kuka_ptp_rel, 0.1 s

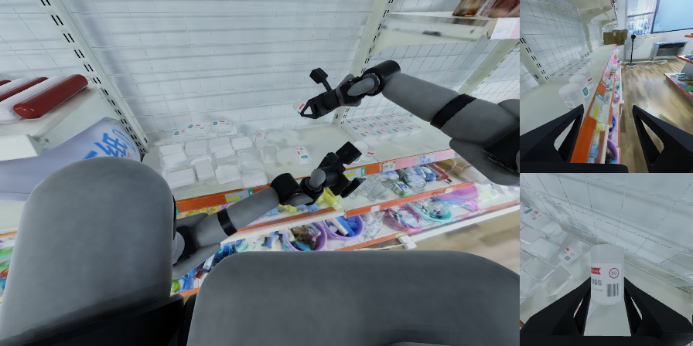R joints -56 43 -39 -91 56 45 -18, 659 -123 146, 57 51 -64, 67 -75 0, 47. L joints -14 19 -59 -121 12 24 -5, 413 -227 76, 37 -92 -16, -93 -36 -10, 77. Torso joints 708. Base. Camera 64 62 434, 69 -1 -72, -1 -100 1

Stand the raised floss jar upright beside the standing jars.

R: PTP_REL {A1 1.01, A2 2.67, A3 0.48, A4 -0.83, A5 0.35, A6 -1.58, A7 -0.51}
R: GRIP(29.6)
L: PTP_REL {A1 0.04, A2 0.00, A3 0.90, A4 -0.32, A5 0.97, A6 0.36, A7 -0.51}
L: GRIP(78.2)
SET_base({forward 0.0, left 0.0, turn_left -0.06})
